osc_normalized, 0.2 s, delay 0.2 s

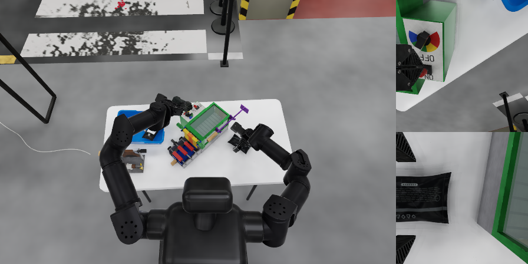R 556 -232 14, 24 19 -95, 80 -60 8, 108. L 679 79 245, 46 -40 -79, 64 -47 61, 0. Camera -93 15 1377, 47 1 -88, 1 -100 -1

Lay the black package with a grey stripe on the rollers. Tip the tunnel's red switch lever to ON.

[0.000, 0.000, 0.000, 0.000, 0.000, 0.000, -1.00, 0.001, 0.000, 0.002, -0.005, 0.002, 0.001, 1.00]
